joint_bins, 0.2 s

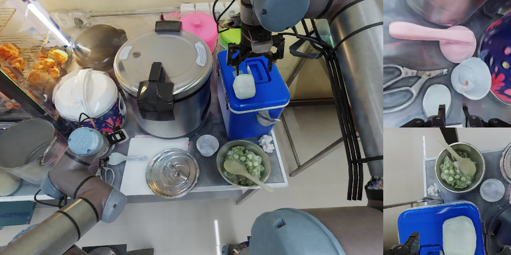R joints 89 -84 70 -74 -101 5, 516 -232 424, -4 -19 -98, 8 98 -19, 87. L joints 57 -103 141 -138 -70 59, 417 305 117, 32 19 -93, 95 -2 32, 23. Camera 76 -23 874, 49 -2 -87, -6 -100 -1

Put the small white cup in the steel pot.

128 128 128 128 128 128 255 130 129 129 124 130 127 68
